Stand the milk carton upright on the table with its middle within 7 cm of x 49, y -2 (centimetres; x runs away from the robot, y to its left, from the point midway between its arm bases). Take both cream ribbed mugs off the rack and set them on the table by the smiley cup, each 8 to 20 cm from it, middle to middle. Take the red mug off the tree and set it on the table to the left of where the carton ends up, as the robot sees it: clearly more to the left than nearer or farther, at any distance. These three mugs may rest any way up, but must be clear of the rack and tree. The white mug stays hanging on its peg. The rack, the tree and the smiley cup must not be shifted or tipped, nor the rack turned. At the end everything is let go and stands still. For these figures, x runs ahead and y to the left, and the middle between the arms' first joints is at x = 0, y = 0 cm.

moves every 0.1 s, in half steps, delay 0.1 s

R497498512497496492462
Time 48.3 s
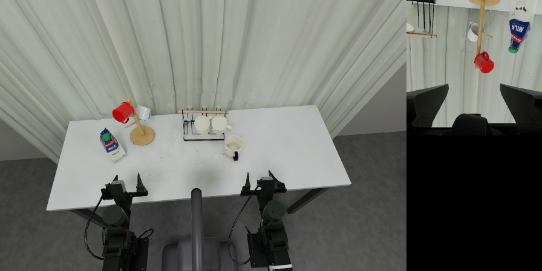C558 R558718344494511599400503494084 L427716339494507600401508493084

R494496524491492483462
R491490535490486475476
R488488543491482471495
R487494553489480471500
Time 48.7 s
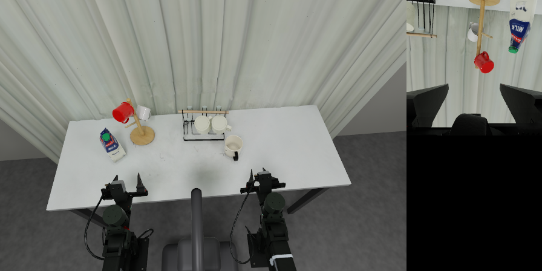C558 R557721348491521597401512488046 L427716339494507600401508493084

R485496559487478471500
R484498565487476471500
R486502569487474471500
R485506573488474473500
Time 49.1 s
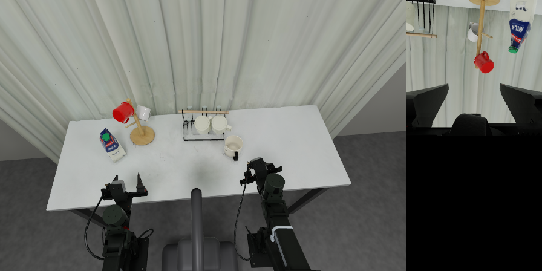C558 R555722358484534593406525475046 L427716339494507600401508493084

R483508573488472473500
R488504547493482483500
R486510545491480485500
R485518559487476483500
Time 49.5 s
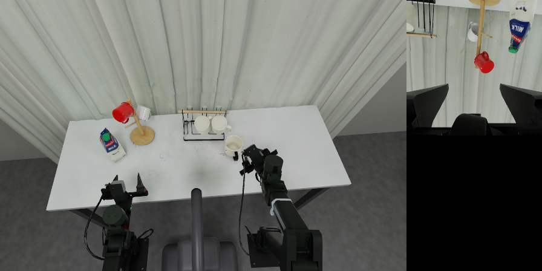C558 R552725371477546586417537458046 L427716339494507600401508493084

R486514549489480485500
R486516547489480485500
R483520559487476485500
R484518547489478487500
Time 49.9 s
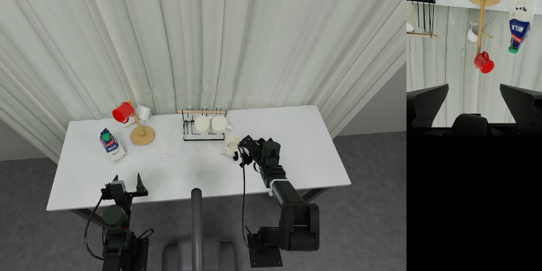C558 R550728382472555579426541446046 L427716339494507600401508493084

R482522545489476489500
R481524557487472487500
R484522547489476489500
R482526545489474491500
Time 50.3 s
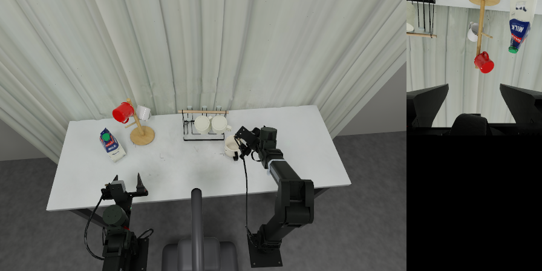C558 R548731393467562571439543434046 L427716339494507600401508493084

R479530550489472491500
R480530546489474493500
R479530534490480495500
R480528526492486499500
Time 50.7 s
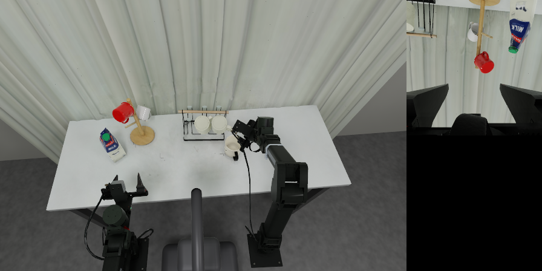C558 R546735402462568563450542424046 L427716339494507600401508493084

R482526522494490499500
R484522519496490500500
R487518515496492502500
R487516511496494502500
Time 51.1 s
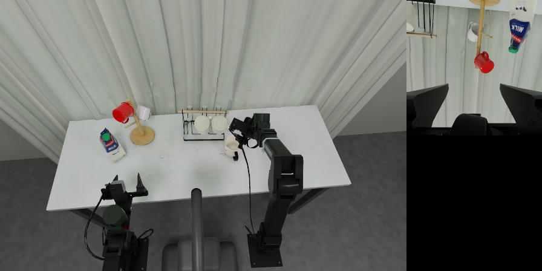C558 R543739407460570559456541420046 L427716339494507600401508493084

R487516509496494502500
R489516509496494502500
R491516509496494502500
R489514509496494502500
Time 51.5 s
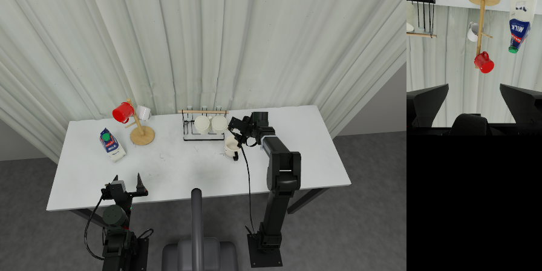C558 R542741409459571557458541419046 L427716339494507600401508493084

R490512503498494502500
R492510499
R494508497
R494510497
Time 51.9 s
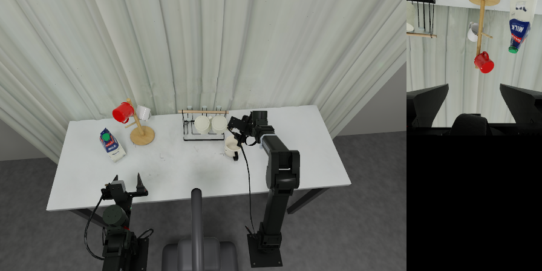C558 R541741410458571556459541418046 L427716339494507600401508493084

R494510497
R494508497
R496506498
R498504500
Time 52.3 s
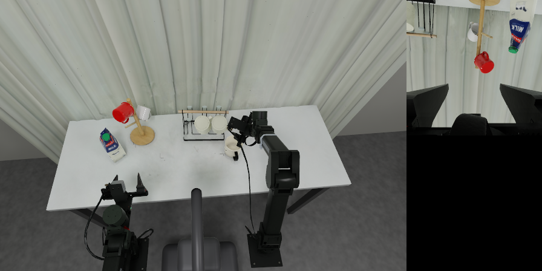C558 R541742410457571556460540418046 L427716339494507600401508493084

hold
hold
hold
hold
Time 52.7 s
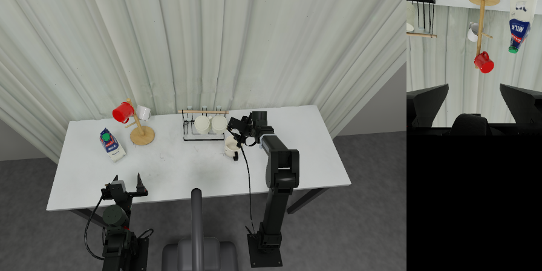C558 R540743410457571555460540417046 L427716339494507600401508493084

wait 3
R495514508498502500500
R490528517
R493524513
R493518515
R492514519
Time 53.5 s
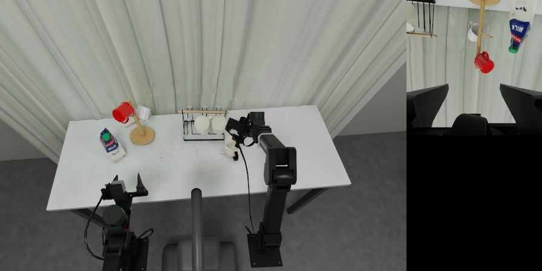C558 R539747412456572554461538416046 L427716339494507600401508493084

R490518519
R495510512
R497506512
R497508512
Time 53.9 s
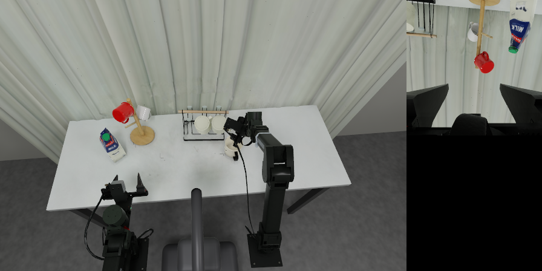C558 R537749414456572554461539416046 L427716339494507600401508493084

R495512512
R495512512
R495510514
R497508512
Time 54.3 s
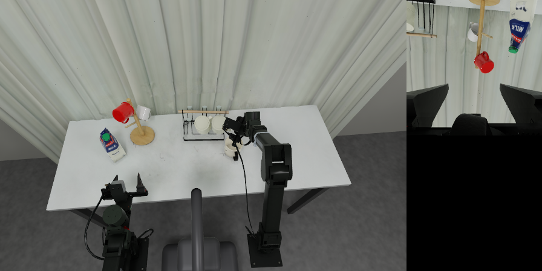C558 R536751416456572554461539417046 L427716339494507600401508493084

R499504508
R502502504
R502500504
R502500504
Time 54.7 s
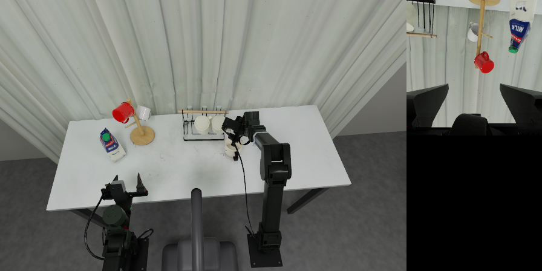C558 R535752416456572554460539417046 L427716339494507600401508493084

hold
hold
hold
hold
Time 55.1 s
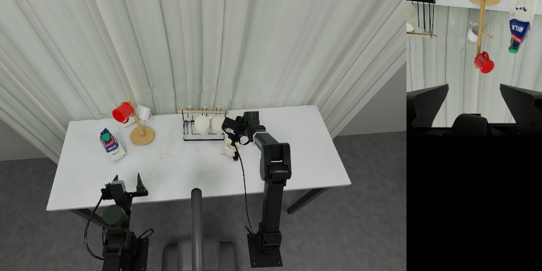C558 R536752417457572555460539417046 L427716339494507600401508493084

R500500500498500500460
R500500500498500500460
R500502498498500500469
R500502498498500500486
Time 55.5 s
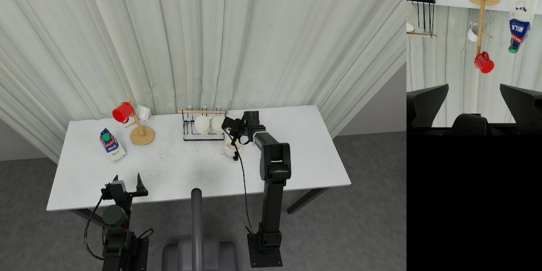C558 R536752417457572555460539417015 L427716339494507600401508493084

R500502498498500500486
R500502498498500500486
hold
hold
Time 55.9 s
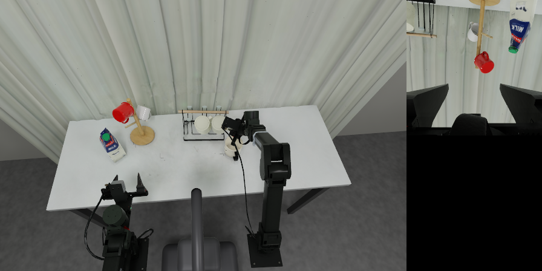C558 R536752417457572555460539417015 L427716339494507600401508493084

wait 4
R506492497
R513482493
R509468487
R503452484
R497438484506498501490
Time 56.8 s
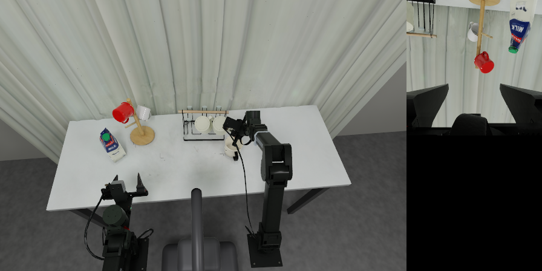C558 R537751415458574553459536416015 L427716339494507600401508493084

R494432479506498503490
R494434477
R494434477
R492434475
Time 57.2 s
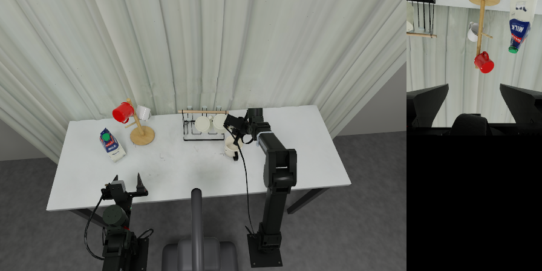C558 R537739411458573553459537417015 L427716339494507600401508493084

R490434473
R493442465
R496452457
R497468472
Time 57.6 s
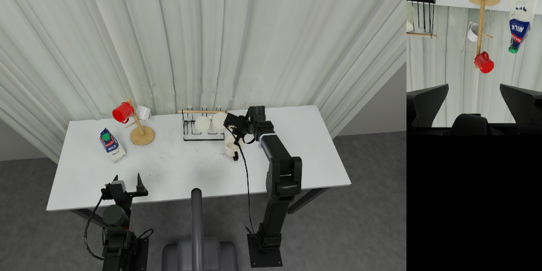C558 R536730406457573553460537416015 L427716339494507600401508493084

R497480492
R500488502
R500488504
R500488504
R500488504
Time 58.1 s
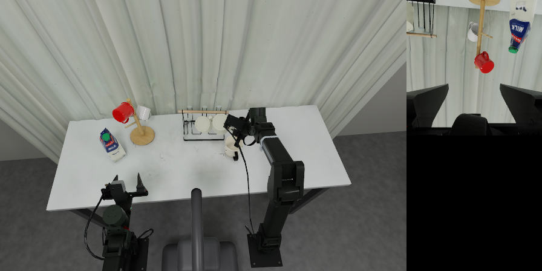C558 R535728402457573553460537416015 L427716339494507600401508493084

R500490504
R498494502
hold
hold
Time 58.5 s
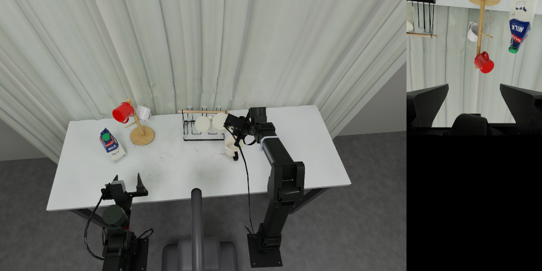C558 R535727402457572554459538417015 L427716339494507600401508493084

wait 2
R530494501498504502490
R560490499494508501490
R556490499494508501490
R552496505492508501490
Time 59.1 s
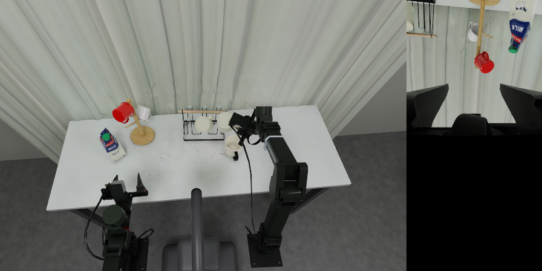C558 R541726402458573554456536418015 L427716339494507600401508493084

R556504507488510505490
R571510512485514507490
R548512504488510503490
R539522510486512505490
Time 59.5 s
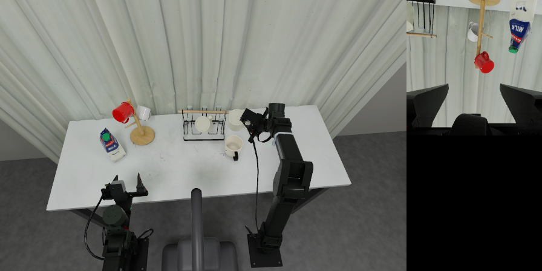C558 R553725404461574554448531420015 L427716339494507600401508493084

R543534518483516509490
R555542519481520510490
R545552518481522510490
R530560521483522511490
